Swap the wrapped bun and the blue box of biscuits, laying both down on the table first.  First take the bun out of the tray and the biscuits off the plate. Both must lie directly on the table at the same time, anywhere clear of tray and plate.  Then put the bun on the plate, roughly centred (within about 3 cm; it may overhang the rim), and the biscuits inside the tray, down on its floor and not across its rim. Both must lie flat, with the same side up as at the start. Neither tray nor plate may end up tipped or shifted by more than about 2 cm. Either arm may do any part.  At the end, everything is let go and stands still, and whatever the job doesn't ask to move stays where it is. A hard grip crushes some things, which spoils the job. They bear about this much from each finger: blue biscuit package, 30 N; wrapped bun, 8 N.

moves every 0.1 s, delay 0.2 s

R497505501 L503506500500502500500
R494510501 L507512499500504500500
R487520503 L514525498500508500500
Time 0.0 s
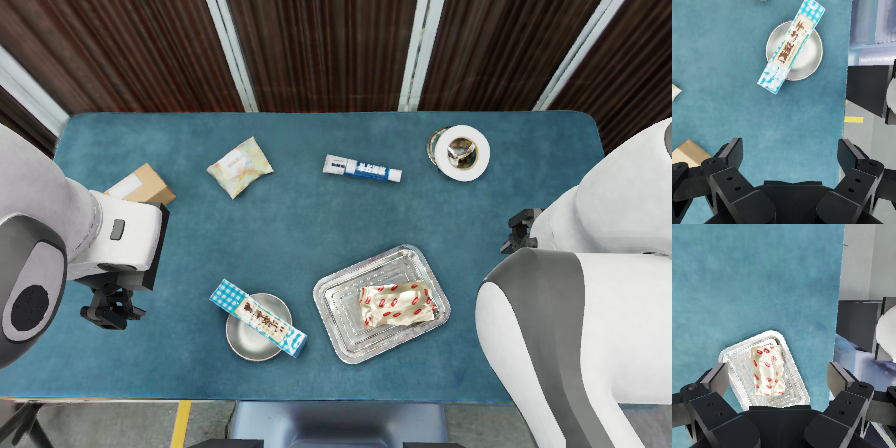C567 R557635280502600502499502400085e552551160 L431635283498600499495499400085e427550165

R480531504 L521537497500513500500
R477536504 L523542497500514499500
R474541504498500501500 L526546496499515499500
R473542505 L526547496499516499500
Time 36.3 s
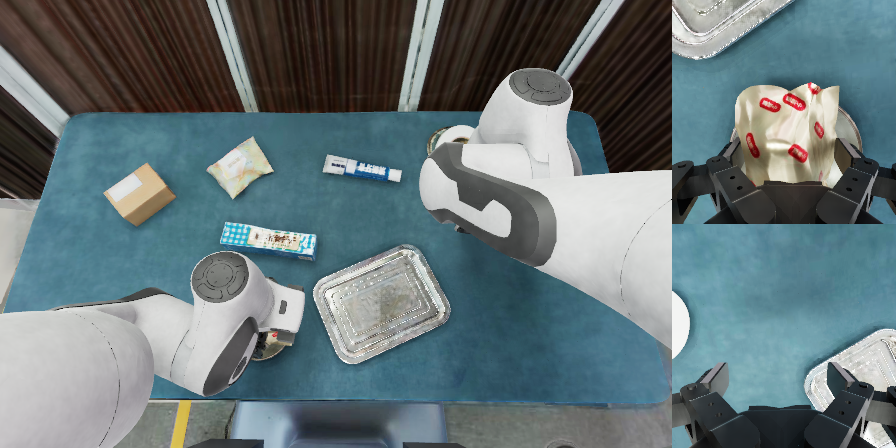C567 R556676327500600499483499401085e555549229 L462702278500600498483498401079e437546222

L495502495501499500505
L497501496501499500505
L499500497
hold
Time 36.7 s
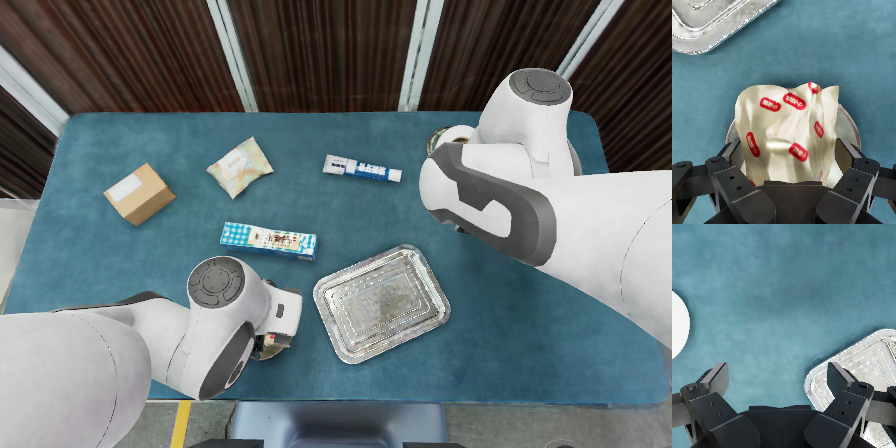C567 R556676327500600499483499401085e555549229 L460703277500600500483500401085e437546222

hold
hold
hold
hold
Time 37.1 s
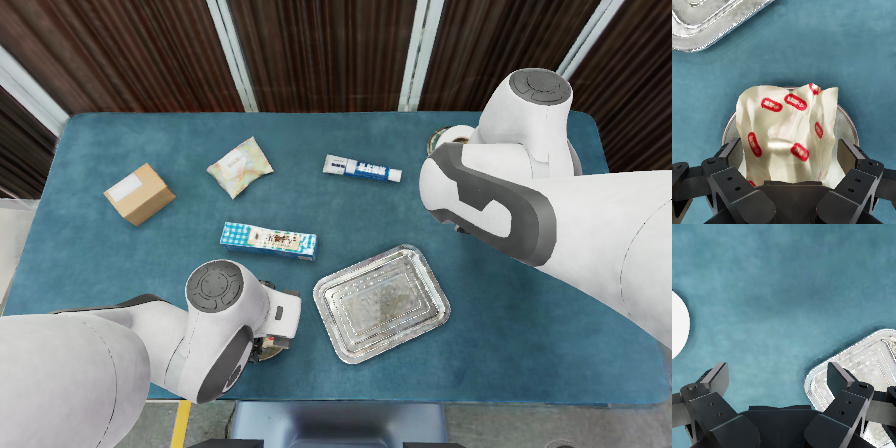C567 R556676327500600499483499401085e555549229 L460703277500600501484501401085e437546221

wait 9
R494501500 L500495500
R489502499 L500490500
R474504498 L500480499
R463506498 L500472499
R462506498 L500472499
R458508499 L498465498
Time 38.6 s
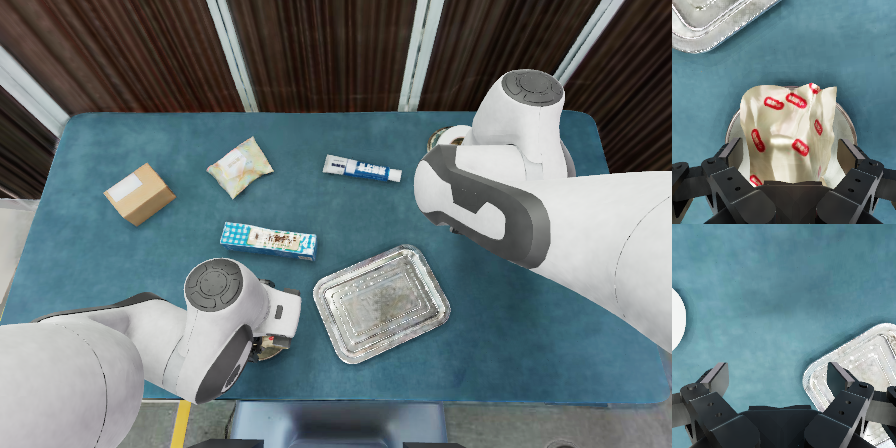C567 R549677327500600499483499401085e554549229 L460699277499600500484500401085e435544216

R457509500 L496460497
R455510501 L495455497
R452512501 L485456497
R451514502 L475459497
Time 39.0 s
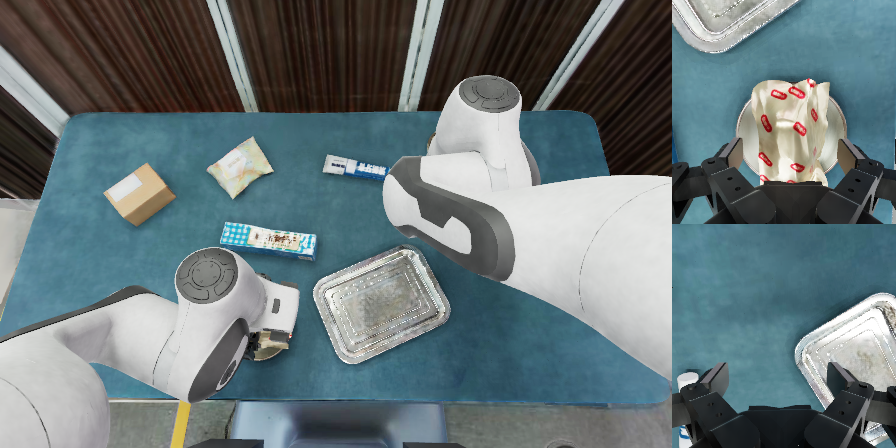C567 R538678325500600499484499401085e551549229 L460690277498600500485500401085e432543205

R451515502 L466463496
R451516503 L457473496
R450515505 L452481496
R450515506 L449488496
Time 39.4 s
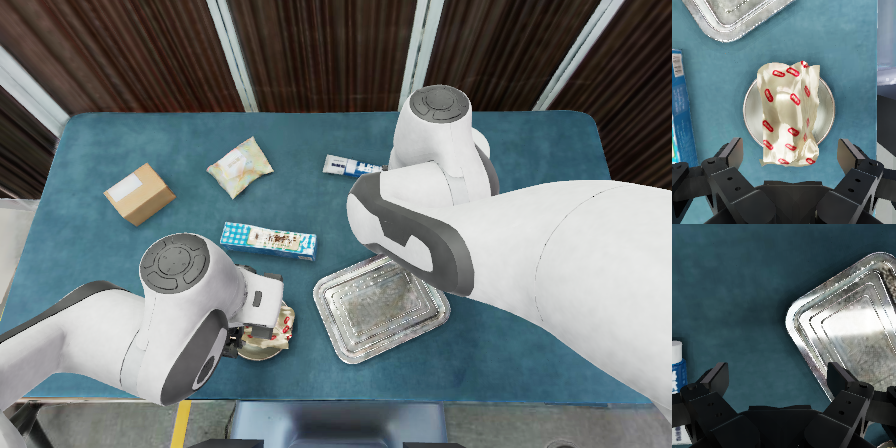C567 R522680323500600499484499401085e548550230 L451678277499600500485500401085e426543190

R448515508 L448493496
R448515508 L448497497
R448515509 L449498497
R447516509 L454499498
